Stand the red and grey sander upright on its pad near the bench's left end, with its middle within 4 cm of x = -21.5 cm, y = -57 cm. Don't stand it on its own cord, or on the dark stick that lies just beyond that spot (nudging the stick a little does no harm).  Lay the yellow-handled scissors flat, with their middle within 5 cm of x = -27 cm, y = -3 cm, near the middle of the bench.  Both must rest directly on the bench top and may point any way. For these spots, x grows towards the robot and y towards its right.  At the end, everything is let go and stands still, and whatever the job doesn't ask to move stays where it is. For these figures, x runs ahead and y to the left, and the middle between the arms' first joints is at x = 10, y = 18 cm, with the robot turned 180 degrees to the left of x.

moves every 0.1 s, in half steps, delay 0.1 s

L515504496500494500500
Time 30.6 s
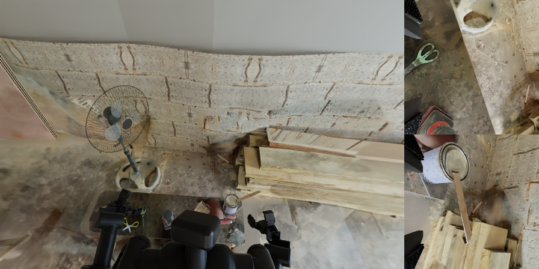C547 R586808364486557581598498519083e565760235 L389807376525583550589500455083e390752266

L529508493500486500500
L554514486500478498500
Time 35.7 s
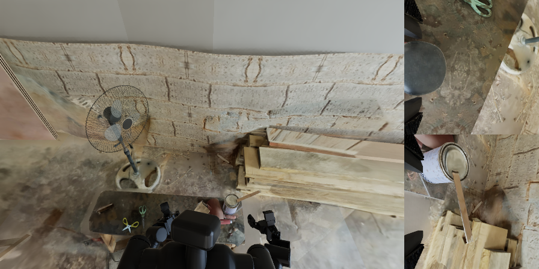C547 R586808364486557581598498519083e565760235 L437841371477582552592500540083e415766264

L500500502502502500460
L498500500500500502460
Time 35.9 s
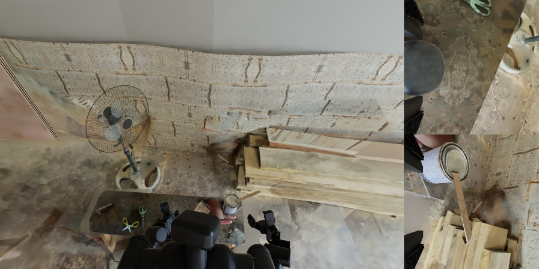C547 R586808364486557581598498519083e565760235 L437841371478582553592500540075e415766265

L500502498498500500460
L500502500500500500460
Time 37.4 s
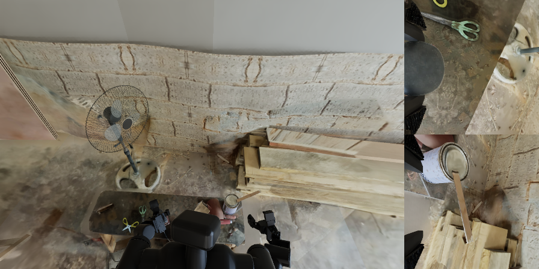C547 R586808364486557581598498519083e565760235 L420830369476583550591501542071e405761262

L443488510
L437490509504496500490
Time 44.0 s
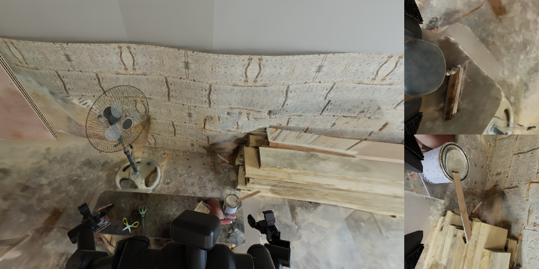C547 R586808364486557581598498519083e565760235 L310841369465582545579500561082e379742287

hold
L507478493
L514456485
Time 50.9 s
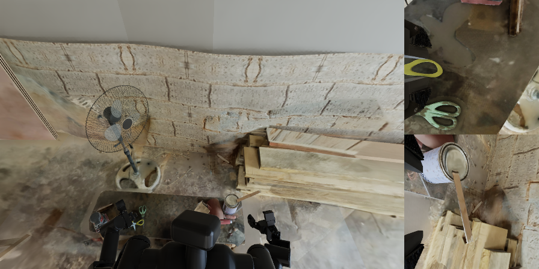C547 R586808364486557581598498519083e565760235 L370847369477591535584501554027e393756273

L545494515502508500490
L555494516502508500490
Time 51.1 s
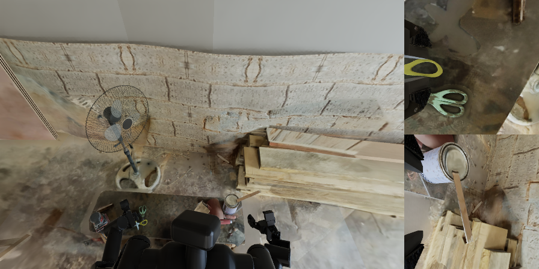C547 R586808364486557581598498519083e565760235 L375848369478591535586501552027e395757273

L576496521502512498490
L546494517502508500490
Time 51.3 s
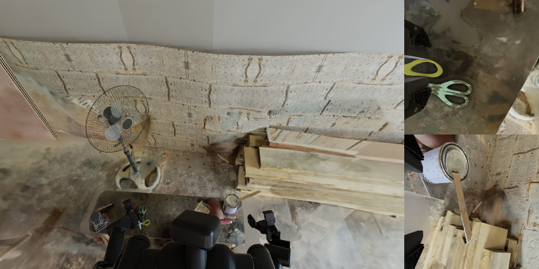C547 R586808364486557581598498519083e565760235 L381848370479591536587501549027e396758273

L544492517504506500490e522514502
L556492518504508500490e528516503
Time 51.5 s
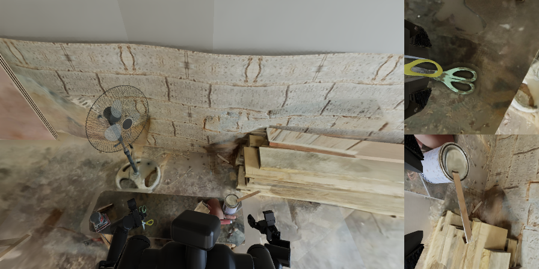C547 R586808364486557581598498519083e565760235 L386848371480591536589501546027e398759273

L576494521502512498490
L544492517502508500490
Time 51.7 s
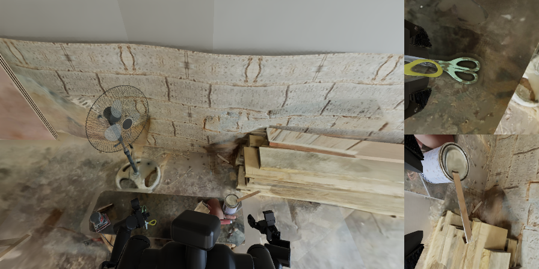C547 R586808364486557581598498519083e565760235 L392848372482591537590500543027e401761273

L544492519504506500490
L556494518502508502490
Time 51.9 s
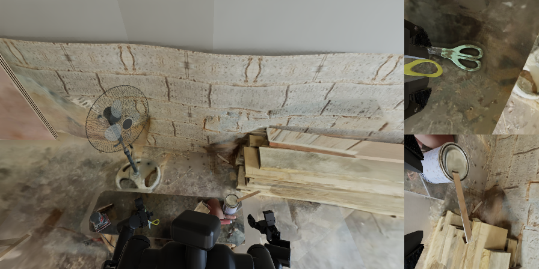C547 R586808364486557581598498519083e565760235 L397848372483591537591500541027e402762274

L578494521502512500490
L546492517504508498490
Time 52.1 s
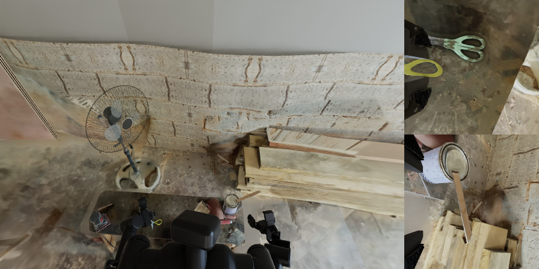C547 R586808364486557581598498519083e565760235 L404848373484591538593501538027e404763274

L544494517504506498490
L554496518502508500490
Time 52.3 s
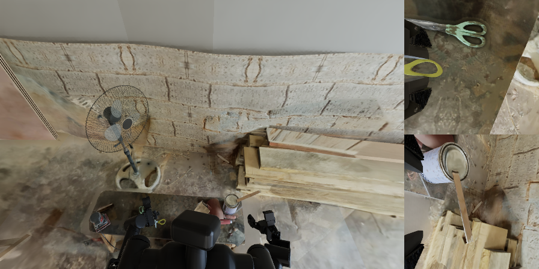C547 R586808364486557581598498519083e565760235 L408848374485591539594500535027e406763275

L578494523502512500490
L546492519504508500490
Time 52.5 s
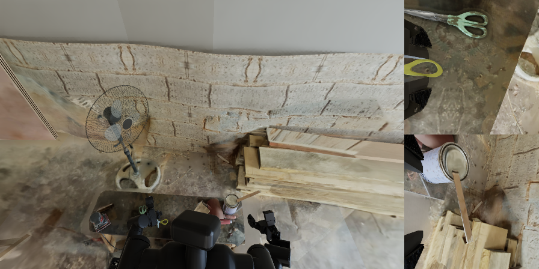C547 R586808364486557581598498519083e565760235 L415849375486591539595501532027e407764276

L546494517504508500490
L555498516502508500490
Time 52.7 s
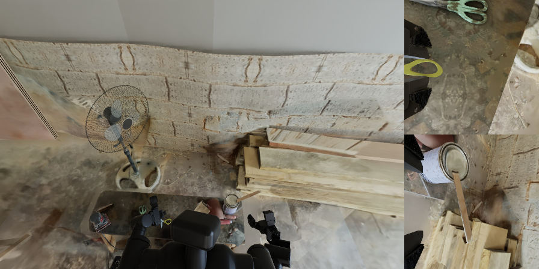C547 R586808364486557581598498519083e565760235 L420849376487591539596501529027e409765277

L576498521502510498490
L544496517502506500490
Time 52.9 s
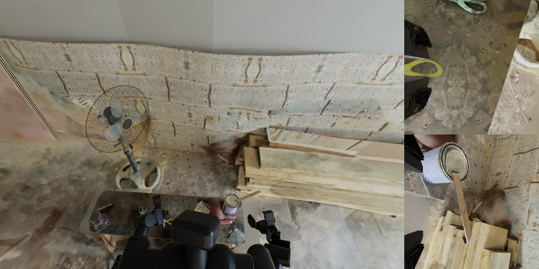C547 R586808364486557581598498519083e565760235 L426849377489591540597500526027e411766278

L537510514502504500490
L537520514502504500490
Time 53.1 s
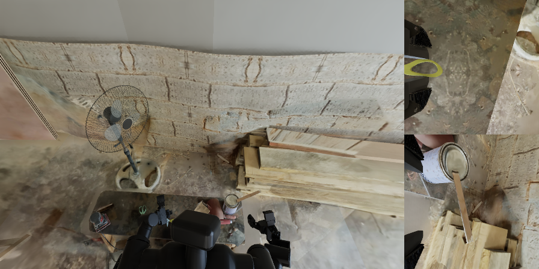C547 R586808364486557581598498519083e565760235 L431849378490591540597500524027e413767279

L549522513
L537516514502504500490
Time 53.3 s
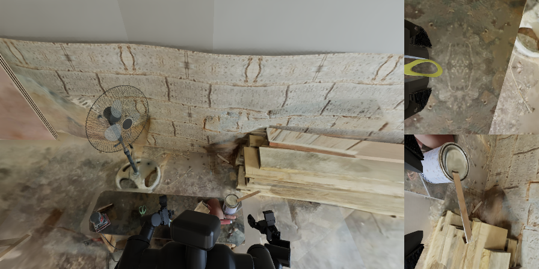C547 R586808364486557581598498519083e565760235 L435852378490591540597500522027e415767281

L523508513
L515508512
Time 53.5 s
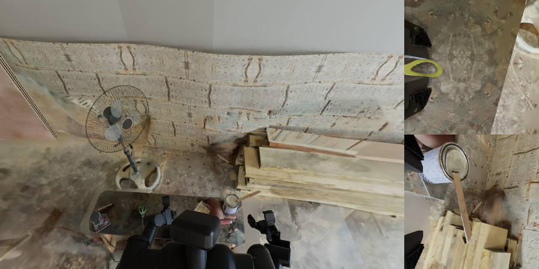C547 R586808364486557581598498519083e565760235 L438854378491591540598501521027e417768282

L511510511
L509512509e492496513
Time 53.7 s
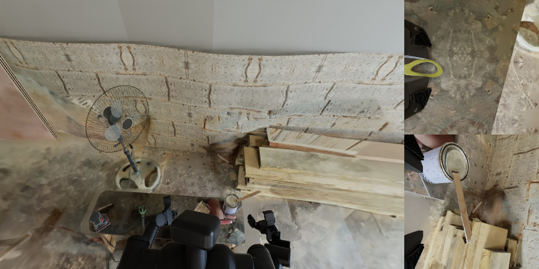C547 R586808364486557581598498519083e565760235 L440855379491591540598501521027e418768282

L507508511e487496513
L501506510
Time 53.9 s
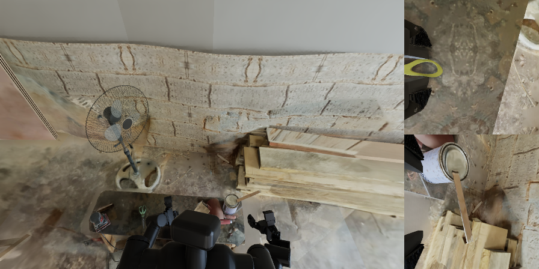C547 R586808364486557581598498519083e565760235 L441857379491591540598500521027e418768283

L501504510
L501504510
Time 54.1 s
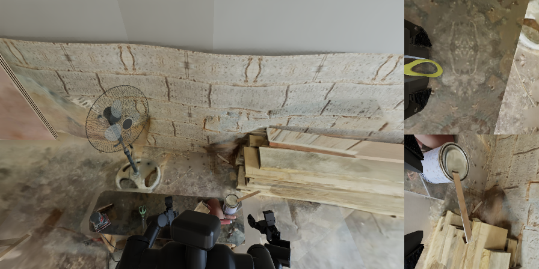C547 R586808364486557581598498519083e565760235 L442858379491591540598500521027e417768284

L503504510
L505504511
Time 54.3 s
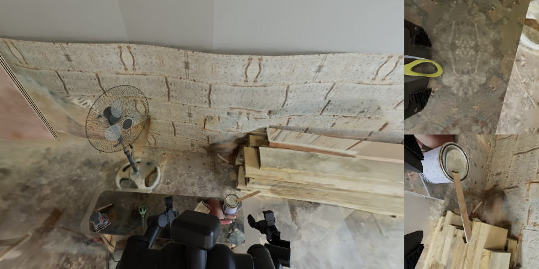C547 R586808364486557581598498519083e565760235 L442859379491591540598501521027e417768284

L503500510
L499498506e489496505
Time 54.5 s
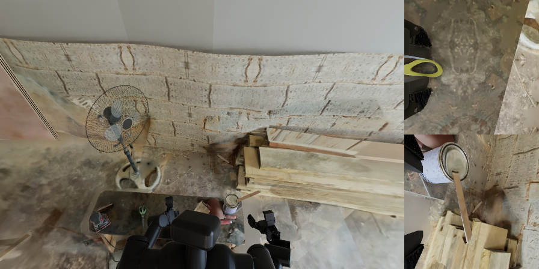C547 R586808364486557581598498519083e565760235 L443859380491591541598501521027e418768285

L498498504e487496505
L496498504
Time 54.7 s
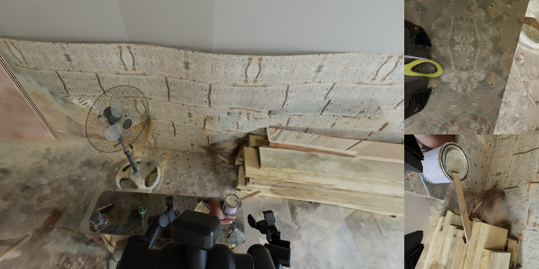C547 R586808364486557581598498519083e565760235 L443859380491591541598500521027e417767285

L495498506
L495498506
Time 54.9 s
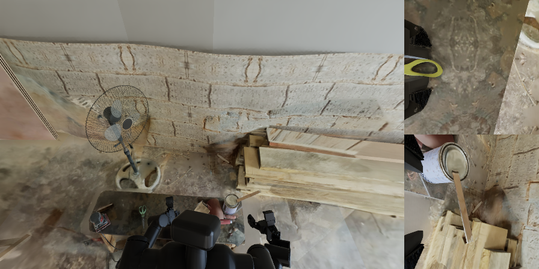C547 R586808364486557581598498519083e565760235 L443859380491591541598500521027e417767285

L495498506
L493498505
L493498505
L496500504502500500516
L496500504502500500517
L496498504500500500514
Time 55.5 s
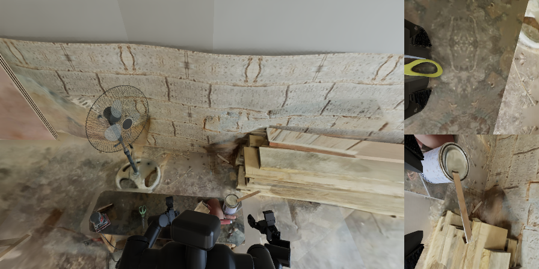C547 R586808364486557581598498519083e565760235 L443859380491591541598500521031e417767286

L496498504500500500507
L495496506
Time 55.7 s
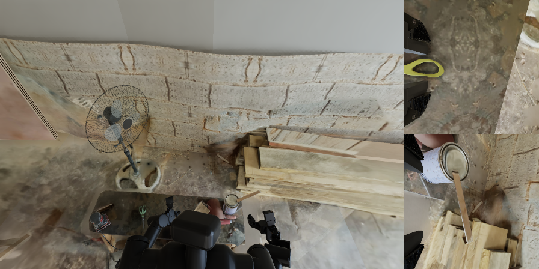C547 R586808364486557581598498519083e565760235 L443860380492591541598500520041e417767285

L493496507
L495496508
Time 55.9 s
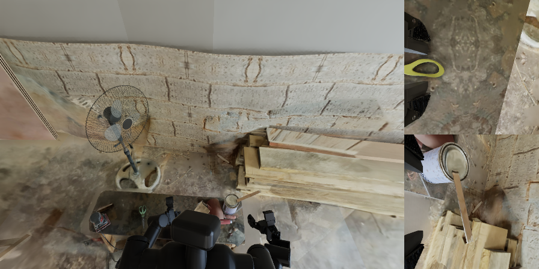C547 R586808364486557581598498519083e565760235 L443860380492591541598500520042e417767285

L495496506
L496480504
L498462500
L498438496504500500507
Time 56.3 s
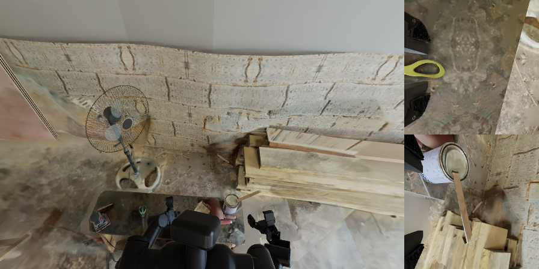C547 R586808364486557581598498519083e565760235 L443858379491591540598500520042e416767285

L501424488502500500507
L502418482502500500516
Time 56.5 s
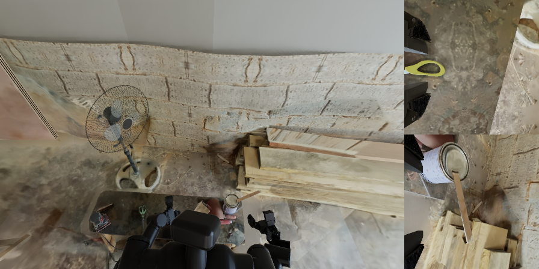C547 R586808364486557581598498519083e565760235 L443851378491591540598501520045e415767283

L502414480502498498513
L500428482502498498516
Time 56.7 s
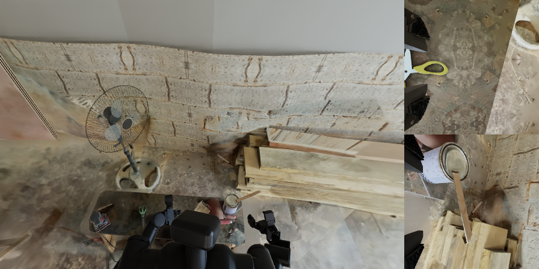C547 R586808364486557581598498519083e565760235 L444843375491591540598501520052e414767280

L501442488502500500511
L501468494502500500507
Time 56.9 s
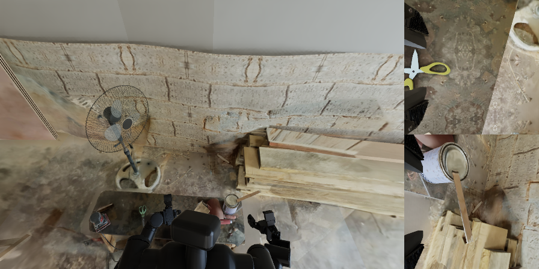C547 R586808364486557581598498519083e565760235 L444837373491591540598501521061e413767278

L502486502
L498496502
